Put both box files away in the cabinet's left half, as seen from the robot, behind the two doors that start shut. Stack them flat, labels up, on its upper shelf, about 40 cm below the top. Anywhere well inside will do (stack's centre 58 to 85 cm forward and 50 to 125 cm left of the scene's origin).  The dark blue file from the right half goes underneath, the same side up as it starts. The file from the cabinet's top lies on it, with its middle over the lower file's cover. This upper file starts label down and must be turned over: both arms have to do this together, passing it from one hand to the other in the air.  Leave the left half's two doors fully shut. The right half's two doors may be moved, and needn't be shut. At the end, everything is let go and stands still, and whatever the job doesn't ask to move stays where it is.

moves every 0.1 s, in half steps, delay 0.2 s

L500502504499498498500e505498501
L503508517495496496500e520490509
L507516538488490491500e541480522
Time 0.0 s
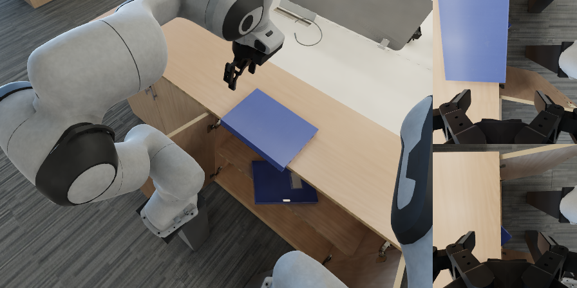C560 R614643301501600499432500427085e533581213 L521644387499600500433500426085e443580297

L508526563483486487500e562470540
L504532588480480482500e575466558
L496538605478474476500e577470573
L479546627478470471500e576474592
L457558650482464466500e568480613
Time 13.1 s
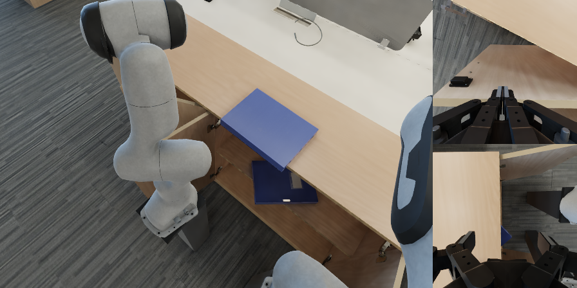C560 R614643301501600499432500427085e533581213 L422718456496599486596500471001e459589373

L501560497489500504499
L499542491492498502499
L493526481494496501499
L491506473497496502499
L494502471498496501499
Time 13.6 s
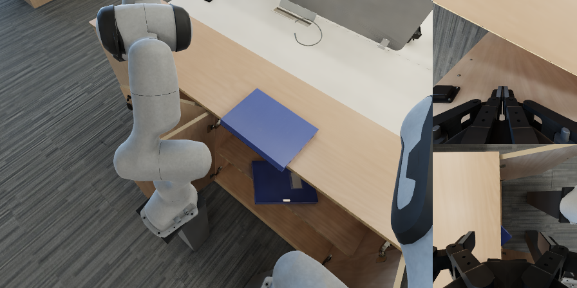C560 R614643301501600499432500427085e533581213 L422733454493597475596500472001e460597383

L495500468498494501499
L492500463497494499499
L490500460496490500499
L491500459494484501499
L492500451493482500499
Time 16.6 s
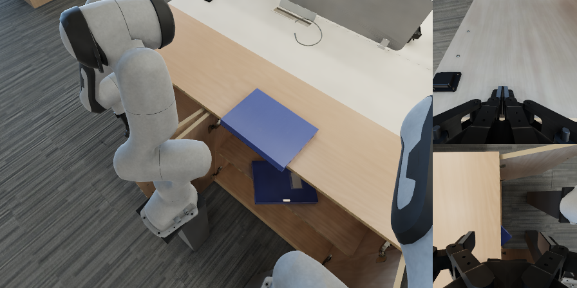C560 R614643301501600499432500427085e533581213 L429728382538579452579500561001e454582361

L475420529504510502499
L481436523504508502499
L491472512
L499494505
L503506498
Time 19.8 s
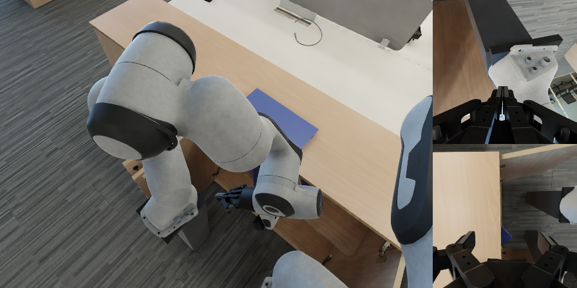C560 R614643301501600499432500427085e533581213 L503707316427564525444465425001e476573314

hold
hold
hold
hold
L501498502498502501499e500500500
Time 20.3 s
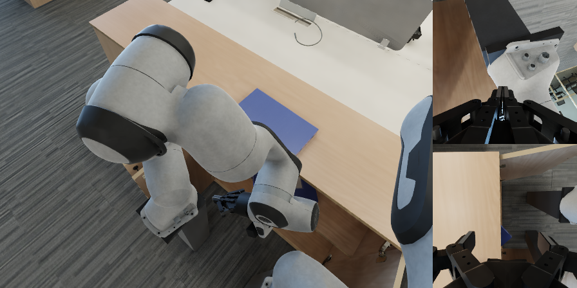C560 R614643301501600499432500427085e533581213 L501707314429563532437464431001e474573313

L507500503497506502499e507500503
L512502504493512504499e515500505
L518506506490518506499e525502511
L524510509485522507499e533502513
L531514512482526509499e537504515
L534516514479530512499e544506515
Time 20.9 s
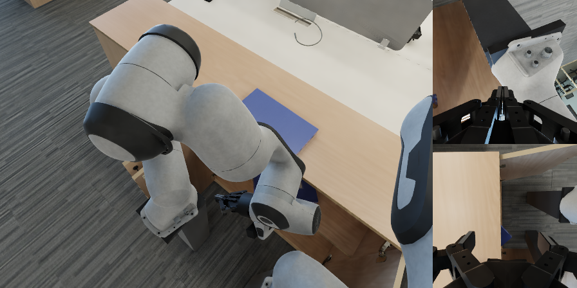C560 R614643301501600499432500427085e533581213 L503707315430562536431458441001e477573314

L539520514476534514499e553510517
L544524515474538516499e554512516
L547528520473542517499e557514517
L550534521472544519499e562520518
L554540524471548522499e569524517
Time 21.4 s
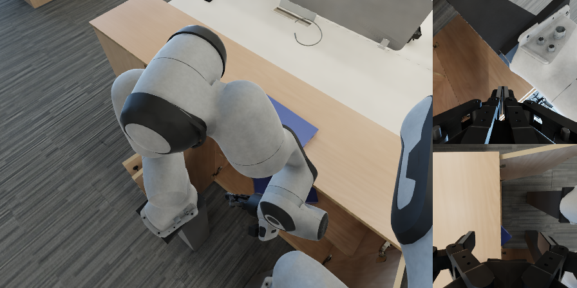C560 R614643301501600499432500427085e533581213 L512712319436562544424439475001e489575318

L555544525472550524499e571528513
L557548524473552525499e570532511
L557554529473554528499e572538510
L558560530474556530499e571542509
L556566531475556532499e569546505
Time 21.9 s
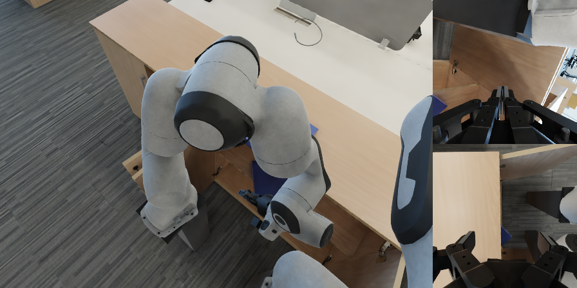C560 R614643301501600499432500427085e533581213 L526723325445562556441424526001e505582321

L555568532476556533499e568550504
L553572533477558535499e566554500
L551574534479558538499e562558498
L547578535482558539499e560562494
L545580536484558540499e557566494
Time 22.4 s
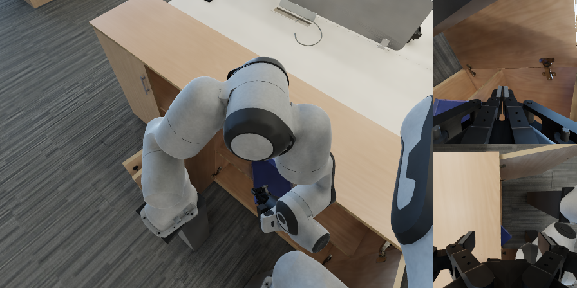C560 R614643301501600499432500427085e533581213 L539740334458561568491423564001e522594322

L539578537484558540499e550564493
L534576538487556541499e544564492
L533576536490554541499e540564490
L530576534493552542499e538568486
L525572534494550541499e532564488
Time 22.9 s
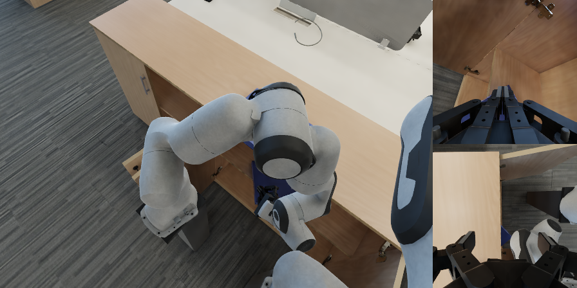C560 R614643301501600499432500427085e533581213 L549760343475558577553442561001e535610321

L521566534496548540499e526560489
L517562532497546537499e522556489
L515558528497544534499e519554489
L513554525499540533499e514548489
L509546523500534531499e513544490
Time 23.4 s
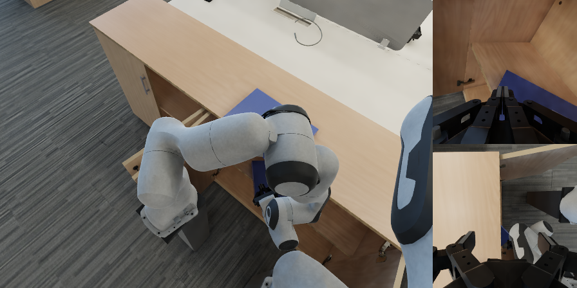C560 R614643301501600499432500427085e533581213 L554777352490554583591471529001e543626318

L510542520499530526499e509540492
L506534517499526522499e508532493
L504526514501520518499e506526494
L503520510501514513499e504520495
L505512504500508507499e502512496
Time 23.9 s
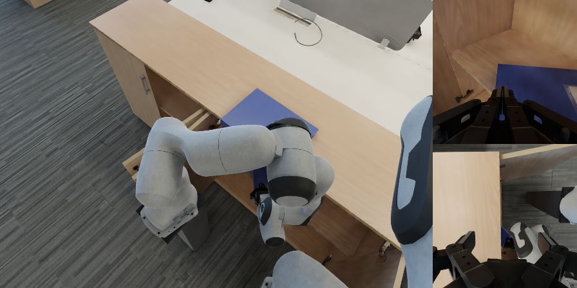C560 R614643301501600499432500427085e533581213 L555787357501553585600496502001e545636315

L503506501e502504499
hold
hold
hold
hold
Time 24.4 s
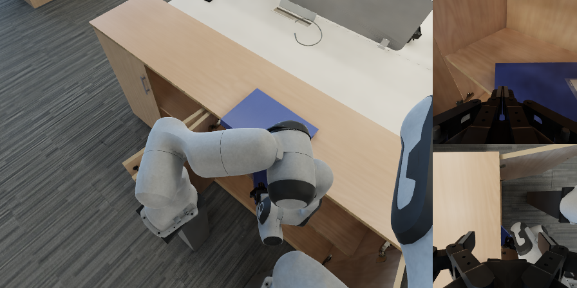C560 R614643301501600499432500427085e533581213 L556789358503553585600500497001e546639315

L511514514504504500499
L522528529509508499499
L531542540511510498499
L533544539511512498499
L534538538512512497499
L530534534511510498499
L520526521507506500499
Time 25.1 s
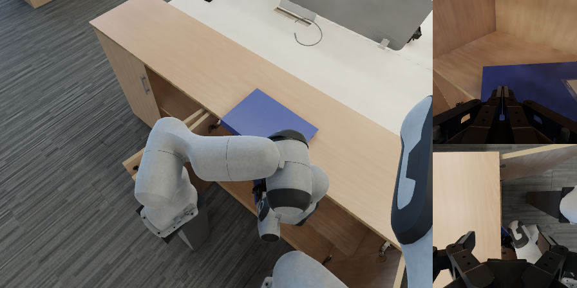C560 R614643301501600499432500427085e533581213 L562797366510546588599500489001e547649314

L515520514504504500499
L512520512504504500499
L508520509
L504520507
L507514503
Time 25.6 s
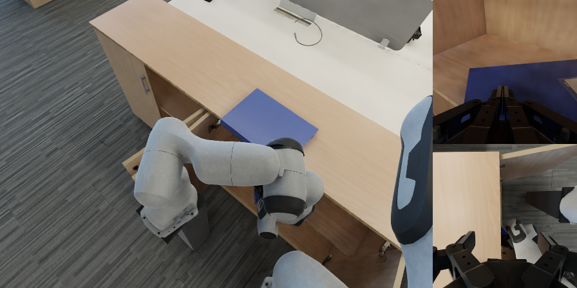C560 R614643301501600499432500427085e533581213 L566803371515542590599500483001e547658314

L505514504
L500516504
L499516503
L501516502
L501514502
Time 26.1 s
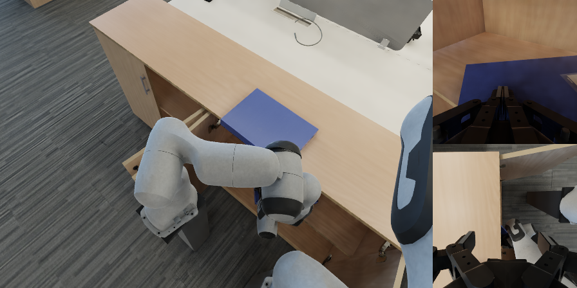C560 R614643301501600499432500427085e533581213 L567807372515541590599500483001e546663314

L500510500
L499510498
L499510498
L499510498
L499510498
L499510498
L499510498
L499510498
L499510498
L499510498
L480508498
L462508499
L445508498
L444508496
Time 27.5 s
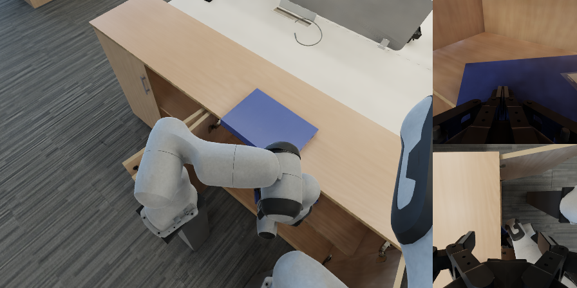C560 R614643301501600499432500427085e533581213 L566808373516540590599500483001e546664314

L452508494
L451508497
L455496495
L458484493
L478460483498494492540
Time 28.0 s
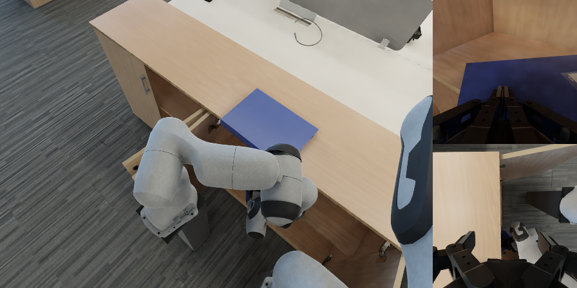C560 R614643301501600499432500427085e533581213 L555808373516540590599500483001e546663312

L498438478498490485540
L511456472498482478540
L511482472497478472540
L512504474496476470540
L512502474496476470540
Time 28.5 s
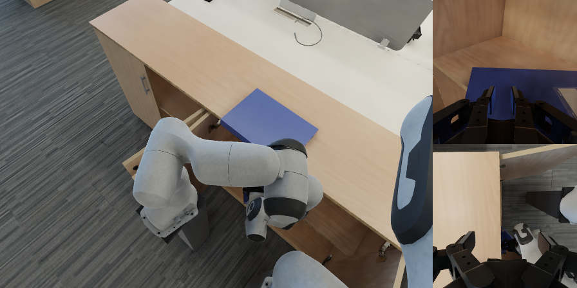C560 R614643301501600499432500427085e533581213 L552799368512541590599487493027e547654311

L516496476496474470540
L515496475496474470536
L514498473496476470527
L514498473497476472518
L517498474497476472509
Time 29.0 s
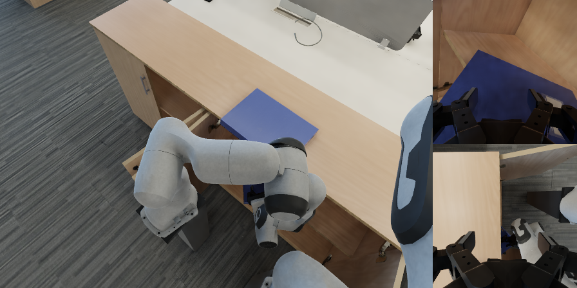C560 R614643301501600499432500427085e533581213 L557799361504543590590460515072e547653312

L515498475494476471500
L515498475496476470500
L512498474494474471500
L516498472496474470500
L516498472496476470500
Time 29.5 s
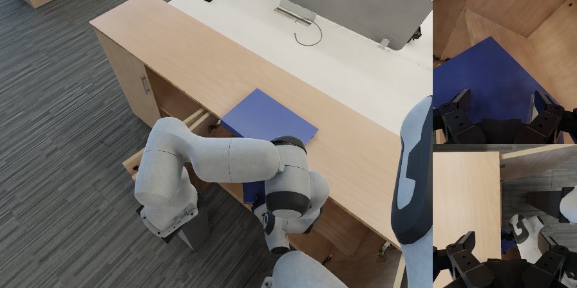C560 R614643301501600499432500427085e533581213 L561799355497547588570438535085e547652313

L514498473494476471500
L514500473494476471500
L515498475494476471500
L515498475496476470500
L513498471496474470500
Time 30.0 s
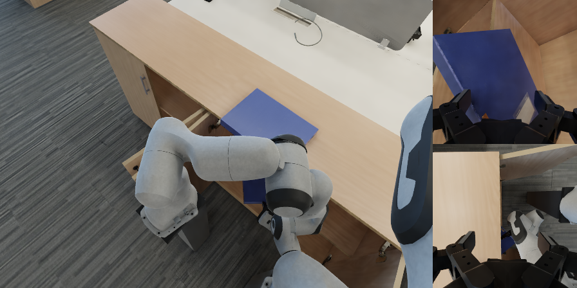C560 R614643301501600499432500427085e533581213 L566799348492553585541424551085e547650313

L514498473495476473500
L509498483497486483500
L504500488496490486500
L503500489498488485500
L508498486496488486500
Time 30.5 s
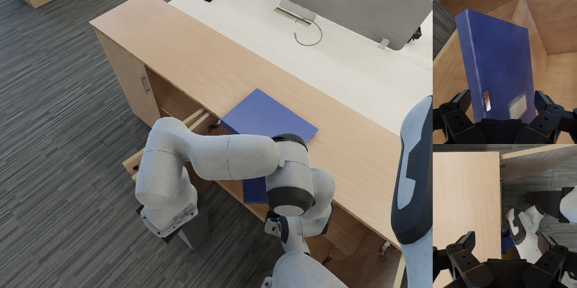C560 R614643301501600499432500427085e533581213 L570798342490558581513420558085e547648313

L507496489497488488500
L504500488497488488500
L504500488497488488500
L504500488498490489500
L500498493500496496500
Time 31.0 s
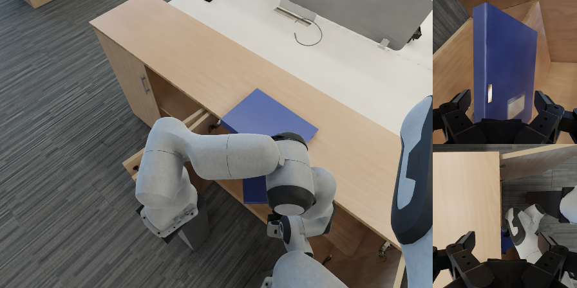C560 R614643301501600499432500427085e533581213 L572798339490561579497421561085e547648313

hold
hold
hold
hold
hold
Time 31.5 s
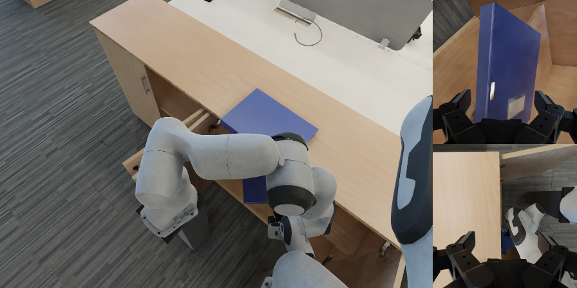C560 R614643301501600499432500427085e533581213 L572798338490562578492421561085e547649313

L497522507507500500500
L494544513517500501500
L491568517523500503500
L494570513525500503500
L500552519523500503500
L500542528520500502500
L497530534515500502500
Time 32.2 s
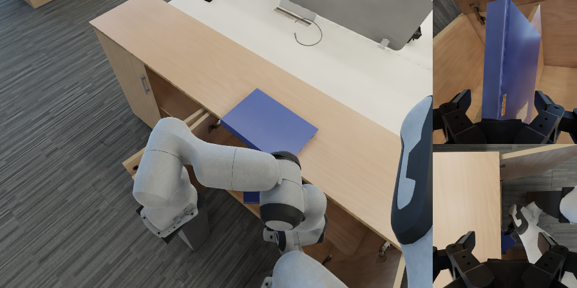C560 R614643301501600499432500427085e533581213 L570810342489548587494412547085e545666308

L498520539514500503500
L498514536513500502500
L498512536513500502500
L499508522508500502500
L501504506
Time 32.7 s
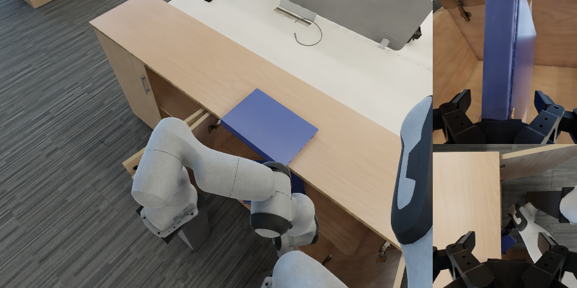C560 R614643301501600499432500427085e533581213 L569816351488535593495406535085e541679306

L504498495500500500464
L501498497500500500464
L497502502500500500468
L498502501500500500477
L500502500500500500487
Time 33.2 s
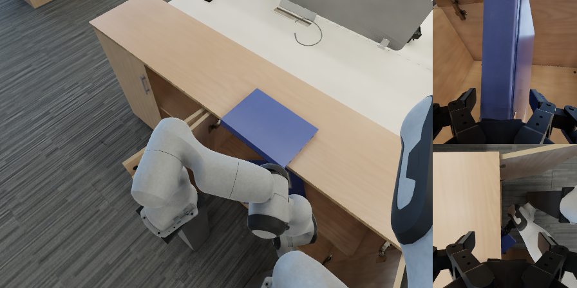C560 R614643301501600499432500427085e533581213 L569817352488532594496405532067e540682306

L500502500
hold
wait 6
L500486500503500501500
L500472500507500500500
L500458500510500501500
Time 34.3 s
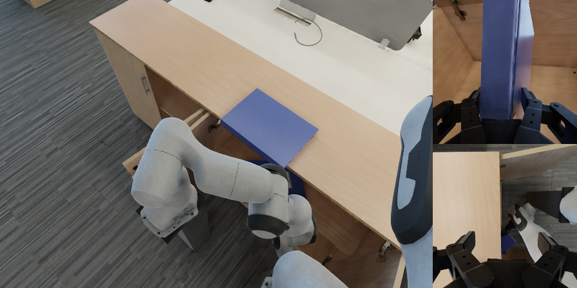C560 R614643301501600499432500427085e533581213 L568817352488532594496405532049e540682306

L500450500513500502500
L498452501513500502500
L499454503513500502500
L498470501508500502460
L498482501505500501460
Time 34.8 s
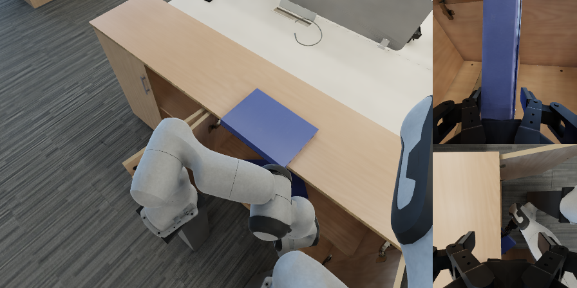C560 R614643301501600499432500427085e533581213 L569809352488525596497403525049e541679304

L499490503503500501460
L499494503502500499464
L501494502502500499464
L501492502503500501464
L500492500
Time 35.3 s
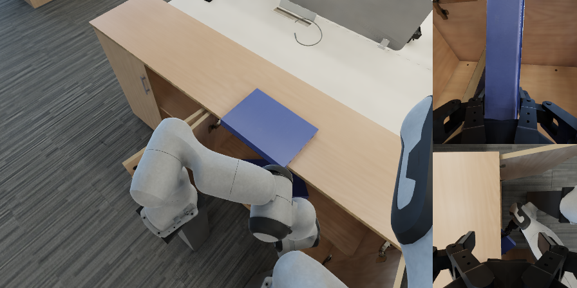C560 R614643301501600499432500427085e533581213 L569806352488523596497403523036e541678303

L500494500
hold
hold
hold
hold
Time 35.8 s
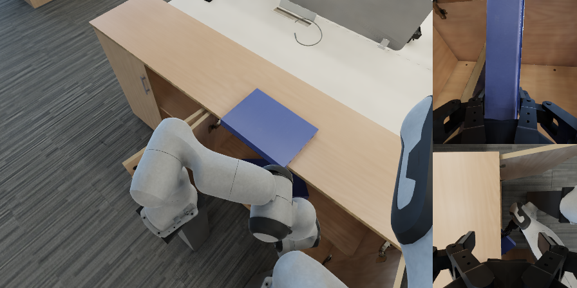C560 R614643301501600499432500427085e533581213 L569806352488522597497403522036e541676303

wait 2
L490476499495498499490
L480452498487496498490
L467418492476496498490
L463404489469498500490
L463414478465502505490
L468428470465506507490
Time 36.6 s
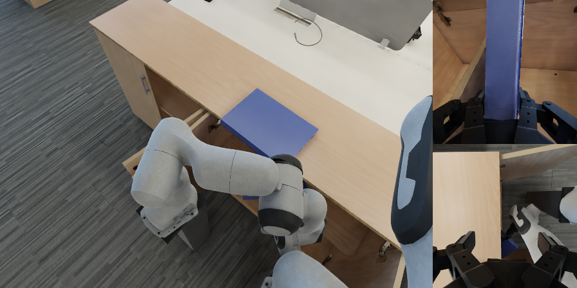C560 R614643301501600499432500427085e533581213 L565794351485533593497405532036e545659306

L476440463463508508490
L475438466463508508490
L478438467462506511490
L478438467462506511490
L472432461463508508490
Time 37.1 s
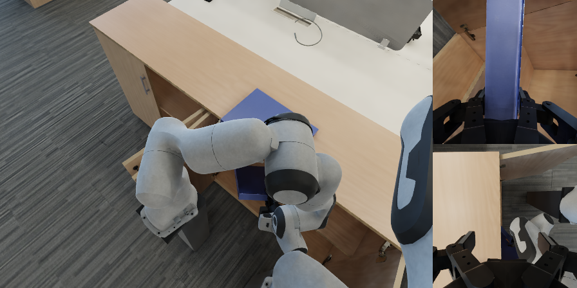C560 R614643301501600499432500427085e533581213 L558776342486560579506421561036e541625315

L467422457464508506490
L463410454464508503490
L461404456468506501490
L456402459472506496490
L455400457475506494490
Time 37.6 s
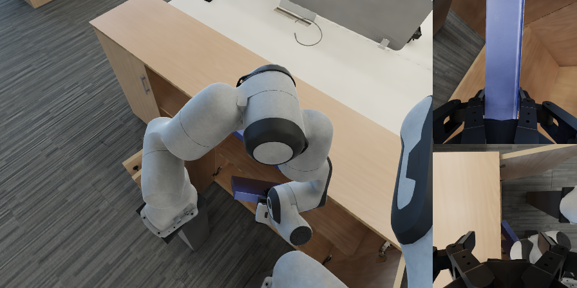C560 R614643301501600499432500427085e533581213 L551757331488581557515444582036e525598325

L459400459477504493490
L464396463477502493490
L470394466478500495490
L474392469476498496490
L484388470476498498490
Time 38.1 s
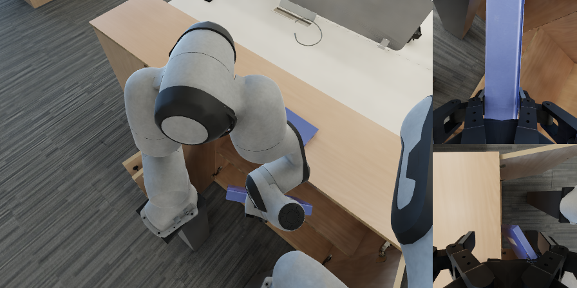C560 R614643301501600499432500427085e533581213 L542731322495592539515462591036e490576322

L490384471472496500490e317506506
L495380477472494503490
L503386482474494504490
L510390489476492503490
L508388490478488502490
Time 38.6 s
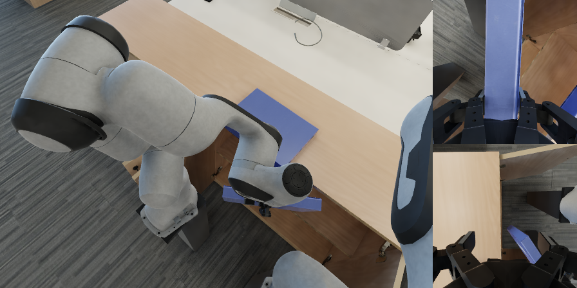C560 R614643301501600499432500427085e533581213 L539702315494598518511482598036e446574319

L507386500483484499490
L511386507486482497490
L513388518492476495490
L514390524495472496490
L516394530499470494490e481510500
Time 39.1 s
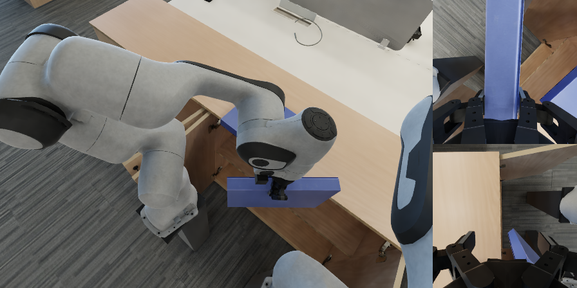C560 R614643301501600499432500427085e533581213 L542673315494600502497498600036e430580323

L515396533500468493490e486508499
L511418530503472493490
L509434523502480496490
L507470512501490497490
L504490507
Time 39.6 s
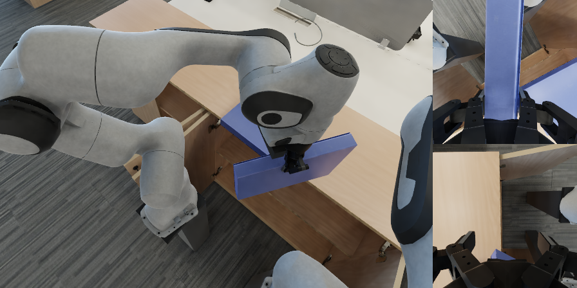C560 R614643301501600499432500427085e533581213 L545649322499600500472500596036e425582321

L503502501
L505500501
L505498501
L504498502
hold
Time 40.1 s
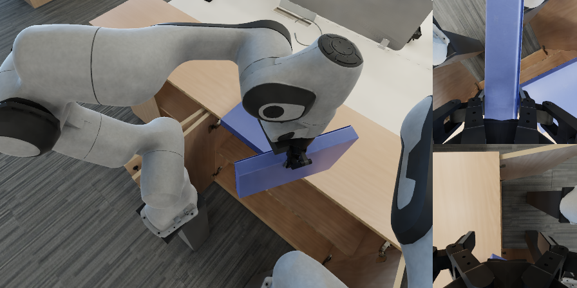C560 R614643301501600499432500427085e533581213 L545646323499600500469500595036e425582321

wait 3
L501500506500496500490e503498498
L504498526498484501490e508496493
L505494555498468504490e517492485
L504490584496452505490e527488479
L497488607495438508490e534484475
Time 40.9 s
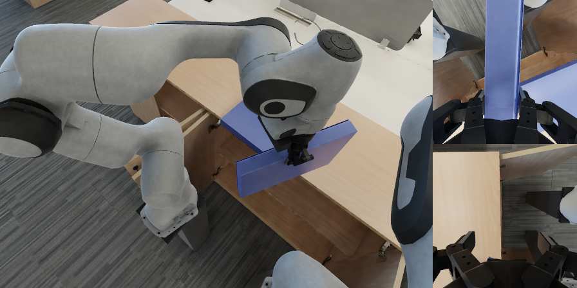C560 R614643301501600499432500427085e533581213 L546646326500600499461501592036e426582320

L486488628494426509490e539484476
L469488650492416510490e547482477
L449488664490406511490e551482481
L424488672489398513490e553482487
L399490673490392515490e556482496
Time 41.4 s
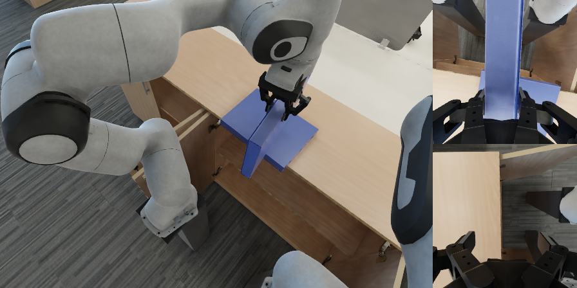C560 R614643301501600499432500427085e533581213 L542643359497600491411501546036e436578314

L371492669490388515490e555484502
L339494655489386516490e549486508
L313496636487384517490e545488517
L296496611485384518490e541490525
L286498583485386518490e534492529
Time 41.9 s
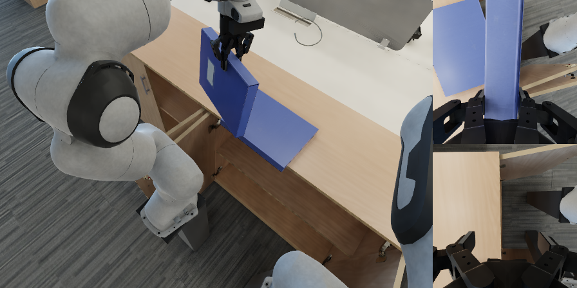C560 R614643301501600499432500427085e533581213 L507642404500598479417488445036e449574314

L279498552484390517490e525494529
L282500522484396517490e516496530
L296500495482404516490e511498530
L315498476483412515490e506498529
L337498463484422512490e501500525
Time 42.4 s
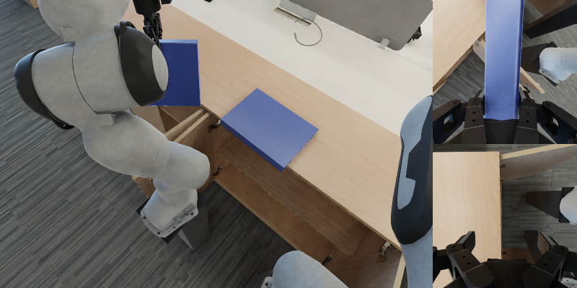C560 R614643301501600499432500427085e533581213 L455642420511595471499471404036e455572320

L364498453486432511490e497500518
L395498454486446508490e496500516
L428498466490462506490e497500511
L463498481495480503490e498500508
L491498494498494501490e501500502
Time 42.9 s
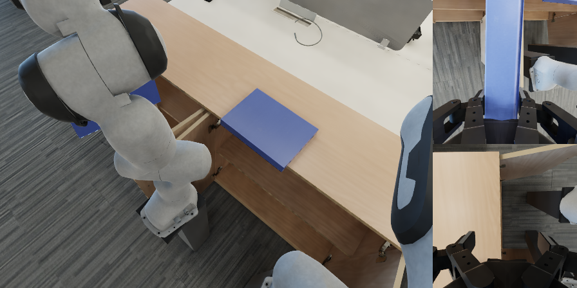C560 R614643301501600499432500427085e533581213 L411642409522593470566463434036e455572325

hold
L504500500
hold
hold
L504506507e501500506
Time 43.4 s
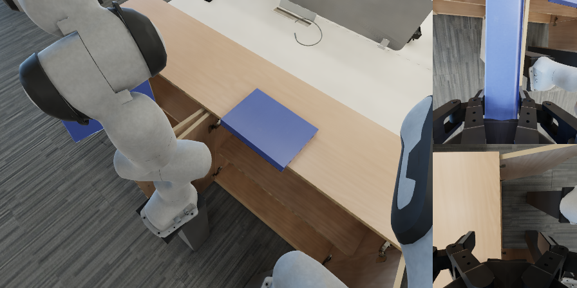C560 R614643301501600499432500427085e533581213 L408642407522593470570463438036e455572327

L505528527502492496490e503500524
L503564555506482494490e502504553
L495606578508474490490e495508578
L490636588508466486490e482518595
L483660592510456482490e466528602
L471682583509446480490e447540602
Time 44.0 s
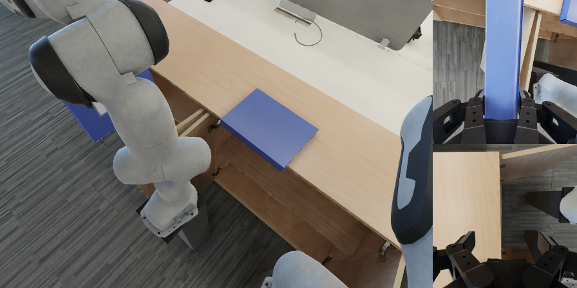C560 R614643301501600499432500427085e533581213 L408658419531592477576461448036e454574338

L460702566511438479490e428552593
L452712545508430479490e408564579
L448710522505424478490e399574561
L453700500501422478490e395580542
L461682482499424479490e399580522
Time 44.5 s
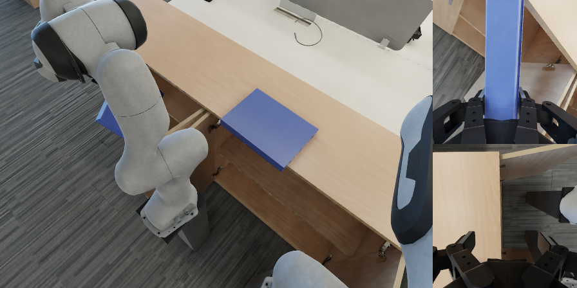C560 R614643301501600499432500427085e533581213 L398709434552585508585448493036e437587361

L472658470496432481490e409572504
L485624467493442485490e426562493
L492590475494458490490e447546490
L498548485497476495490e472524492
L499514498499490498490e491508496
